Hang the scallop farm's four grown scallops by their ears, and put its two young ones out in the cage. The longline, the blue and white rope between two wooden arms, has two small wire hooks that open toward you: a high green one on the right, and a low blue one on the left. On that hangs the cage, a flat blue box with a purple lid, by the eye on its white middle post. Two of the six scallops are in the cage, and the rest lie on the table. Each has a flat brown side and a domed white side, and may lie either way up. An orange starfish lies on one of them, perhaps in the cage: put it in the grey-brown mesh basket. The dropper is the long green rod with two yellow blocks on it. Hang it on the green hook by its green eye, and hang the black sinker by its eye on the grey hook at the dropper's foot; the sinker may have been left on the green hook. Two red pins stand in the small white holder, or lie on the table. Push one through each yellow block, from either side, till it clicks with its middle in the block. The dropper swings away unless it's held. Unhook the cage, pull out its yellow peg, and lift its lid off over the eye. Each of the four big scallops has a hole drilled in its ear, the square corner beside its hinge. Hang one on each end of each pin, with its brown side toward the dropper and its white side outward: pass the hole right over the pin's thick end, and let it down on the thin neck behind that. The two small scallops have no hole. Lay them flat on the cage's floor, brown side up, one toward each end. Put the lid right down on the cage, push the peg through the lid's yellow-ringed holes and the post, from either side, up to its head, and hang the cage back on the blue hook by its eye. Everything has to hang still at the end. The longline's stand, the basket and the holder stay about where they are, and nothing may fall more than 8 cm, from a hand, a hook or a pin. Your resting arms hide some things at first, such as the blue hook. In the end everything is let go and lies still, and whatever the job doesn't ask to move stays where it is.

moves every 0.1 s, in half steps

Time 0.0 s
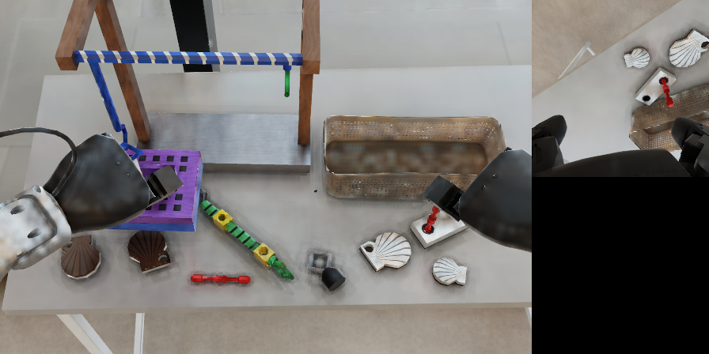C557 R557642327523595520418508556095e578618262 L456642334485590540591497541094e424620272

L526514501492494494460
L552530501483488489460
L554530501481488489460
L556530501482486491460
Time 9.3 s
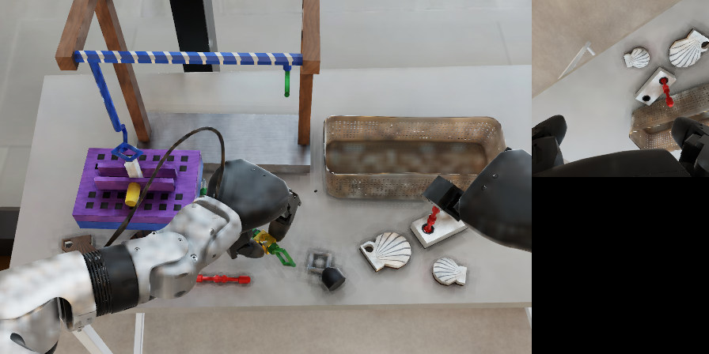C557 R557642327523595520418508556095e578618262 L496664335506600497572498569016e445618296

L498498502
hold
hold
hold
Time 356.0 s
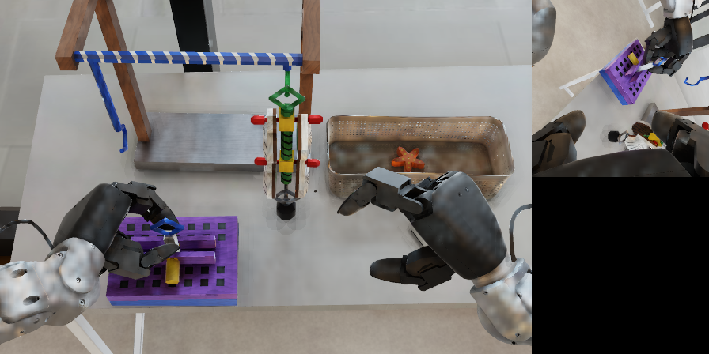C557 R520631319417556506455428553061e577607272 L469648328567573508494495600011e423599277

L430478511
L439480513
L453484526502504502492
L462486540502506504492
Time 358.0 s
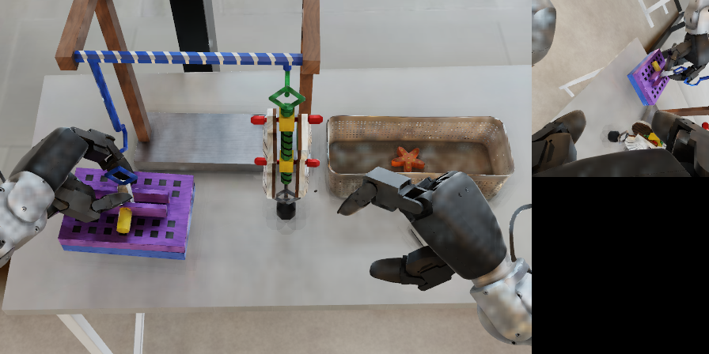C557 R520631319417556506455428553061e577607272 L456645343564577504500495600011e425600281

L498488508
L498492506
L498496502
hold
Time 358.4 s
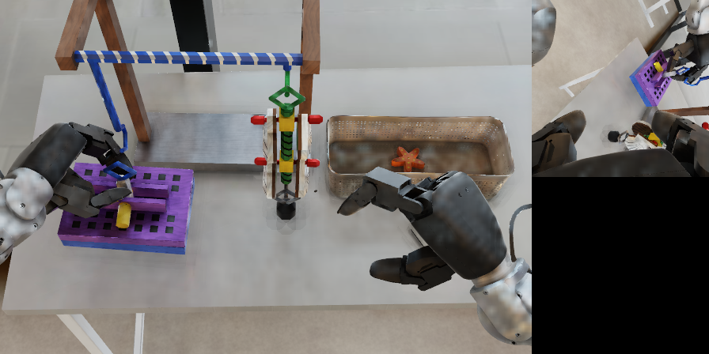C557 R520631319417556506455428553061e577607272 L456644343564577506499493600011e426600281

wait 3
L501498514
L501496526498500502492
L499496524
L499496524
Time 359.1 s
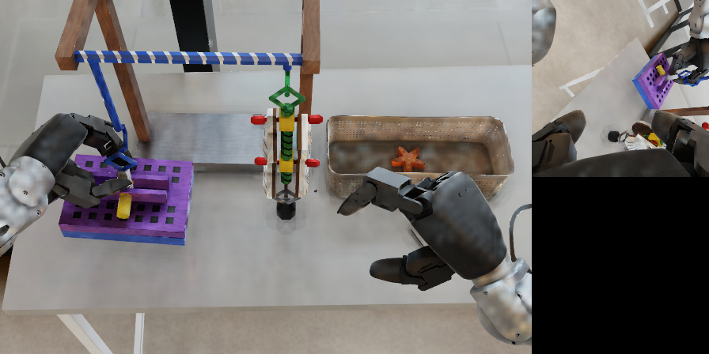C557 R520631319417556506455428553061e577607272 L456643347563577505499494600011e427601283

L503500524
L503502522
L501504516
L499506514
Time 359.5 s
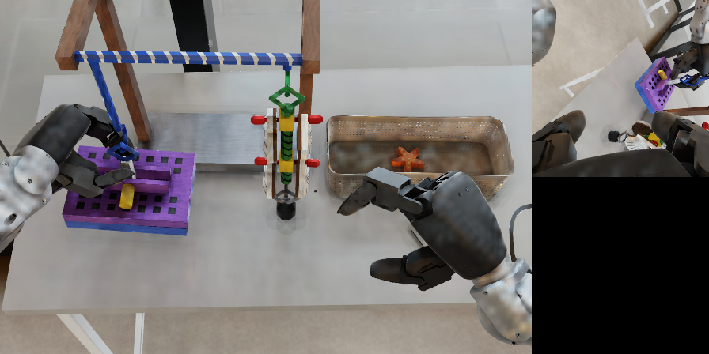C557 R520631319417556506455428553061e577607272 L456644350563577505499494600011e429602286

L501508514
L498514510
L498516508
L500516504
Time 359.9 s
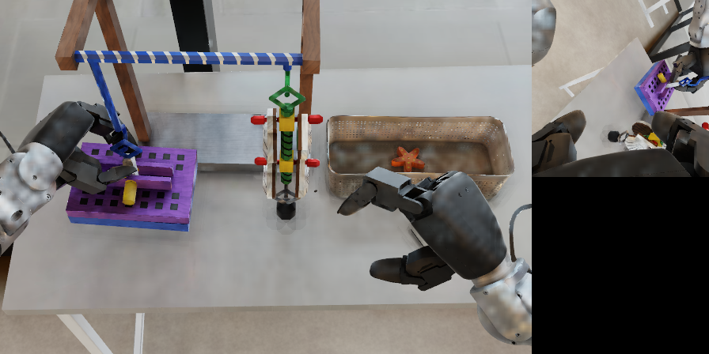C557 R520631319417556506455428553061e577607272 L456645352563577506499493600011e430603287

L498510502
L498508500
L500506498
L500508498
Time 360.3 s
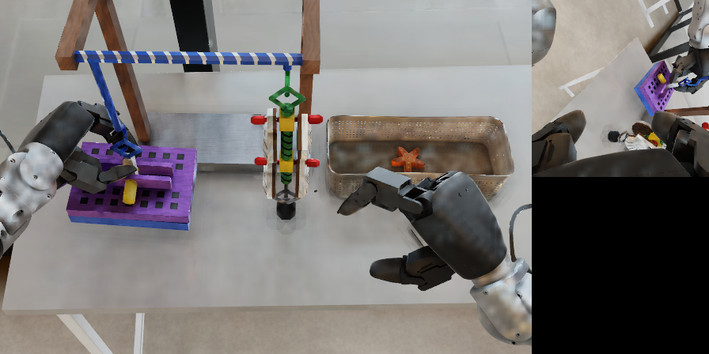C557 R520631319417556506455428553061e577607272 L456645352563577506499493600011e430604288

L500506498
L500506498
L500504498
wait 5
L500500500500500500524
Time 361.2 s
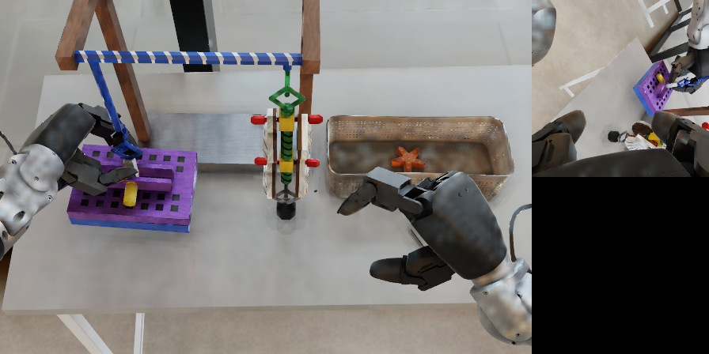C557 R520631319417556506455428553061e577607272 L456646352563577505499494600011e430604288

L500500500500500500524
L500500500500500500519
L500500500500500500513
L500500500500500500510
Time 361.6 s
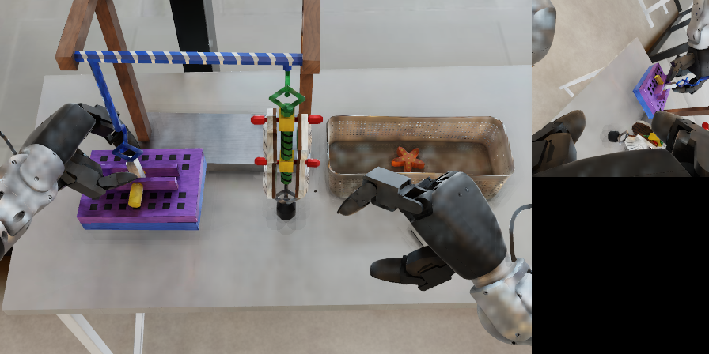C557 R520631319417556506455428553061e577607272 L456646352563577505499494600023e430604288

L500500500500500500508
L500500500500500500507
L500500500500502500506
L500500500500500500506
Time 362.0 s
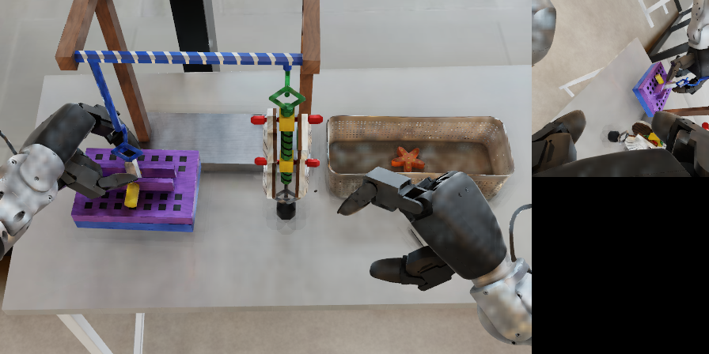C557 R520631319417556506455428553061e577607272 L456646352563577505499494600025e430604288

L488484501500500500506
L476470501500500500505
L466456492500500498505
L461450482502502498505
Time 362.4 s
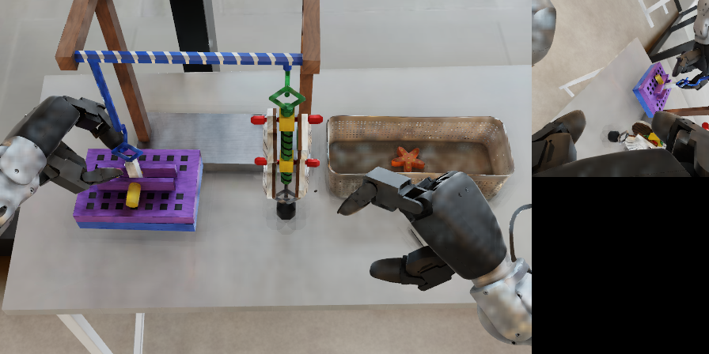C557 R520631319417556506455428553061e577607272 L453643352563577505499494600025e429602287

L468452458504504496505
L479460439504508496505
L494472450502508496505
L499494448502512494505
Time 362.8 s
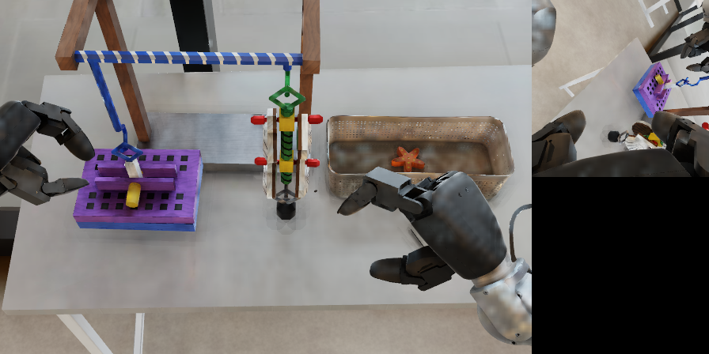C557 R520631319417556506455428553061e577607272 L447635343564577505502492600025e424596277

L499508446502512494505
L493508444504510494505
L496516460504510494505
L499522472504508494505
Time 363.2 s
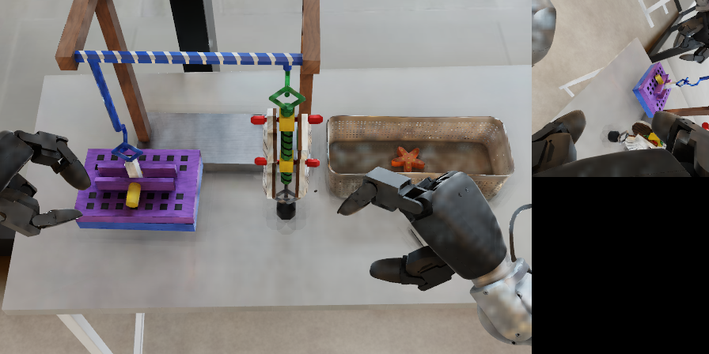C557 R520631319417556506455428553061e577607272 L446637334567574502508491599025e422596271

L495524480502506496505
L491518486502504498505
L489516489502502498505
L492516490502502498505
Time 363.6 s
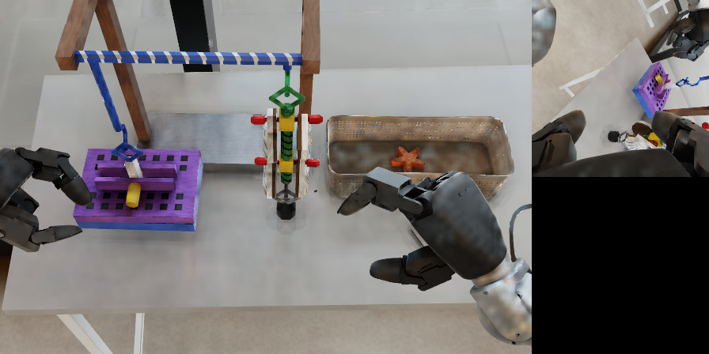C557 R520631319417556506455428553061e577607272 L445640332568573500511489599025e421597271

L494516490502502498505
L494516490502502500505
L494514490500502500505
L496510494500502500505
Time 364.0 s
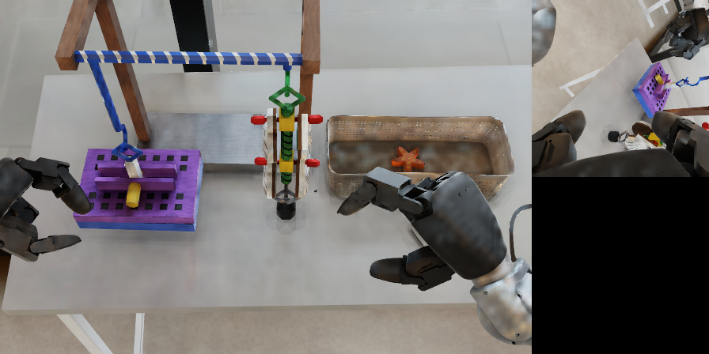C557 R520631319417556506455428553061e577607272 L445642330568573500513488598025e421598271

L496506496500500498505
L496506498498498500505
L496506498498498500505
L496504498498498500505
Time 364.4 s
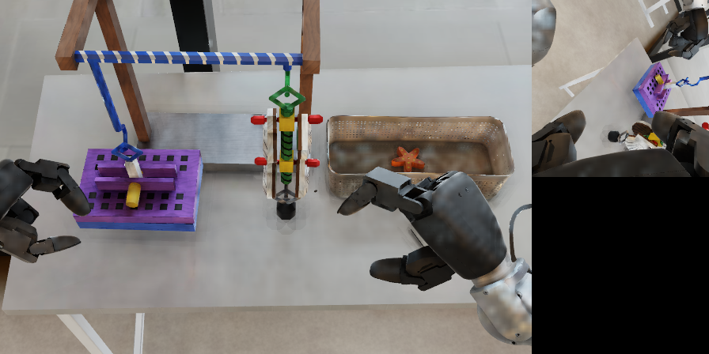C557 R520631319417556506455428553061e577607272 L445643330568573500513488598025e421598271

L498504498498498500505
L498502498498498500505
L498502498500498500505
L498502498500500500505
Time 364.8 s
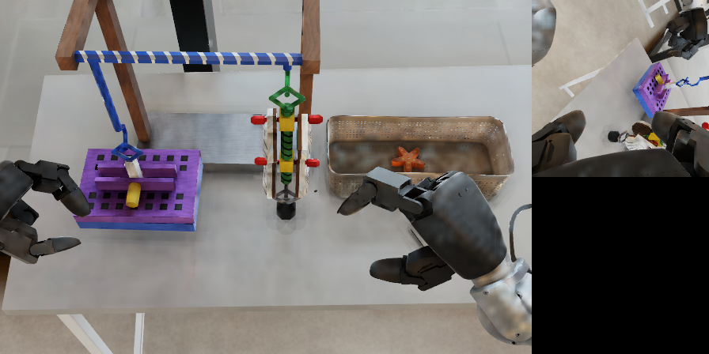C557 R520631319417556506455428553061e577607272 L445643330568573500513488599025e421598271

L498500500500500500505
L498498500500500500505
L500500500500500500505
L500500500500500500505
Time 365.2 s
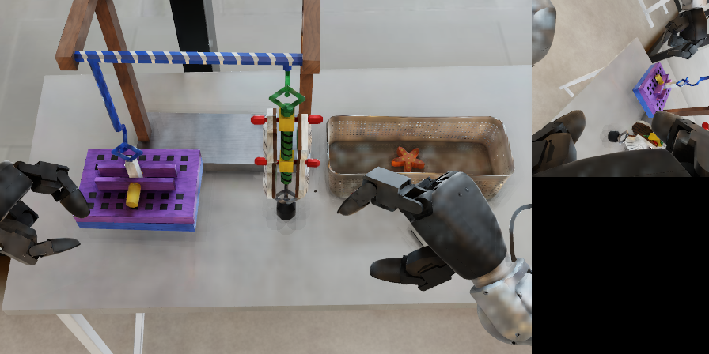C557 R520631319417556506455428553061e577607272 L444643330568573500513488599025e421598271

L500500500500500500505
L500498500500500500505
L500500500500500500505
L500500500500500500505
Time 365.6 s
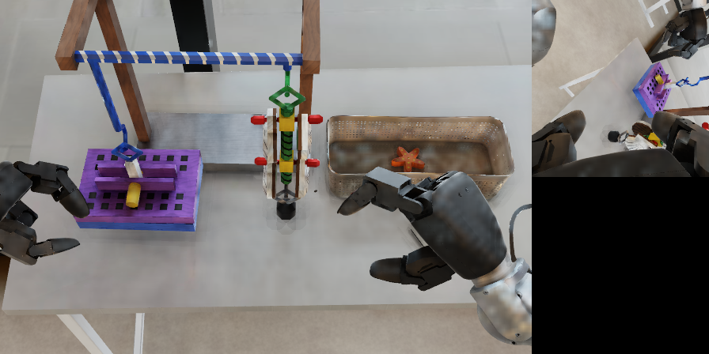C557 R520631319417556506455428553061e577607272 L444643330568573500513488599025e421598270

L500500500500500500505
L500500500500500500505
L500500500500500500505
L500500500500500500505
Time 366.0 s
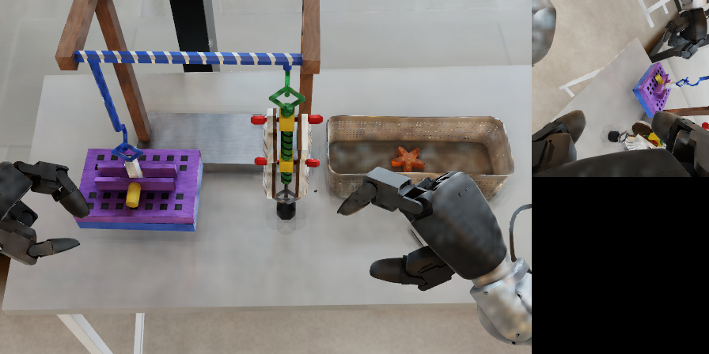C557 R520631319417556506455428553061e577607272 L444643330568573500513488599025e421598270

L500500500500500500505
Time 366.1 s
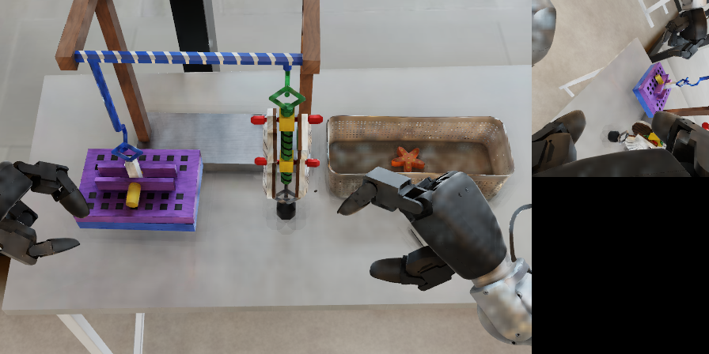C557 R520631319417556506455428553061e577607272 L444643330568573500513488599025e421598270

done
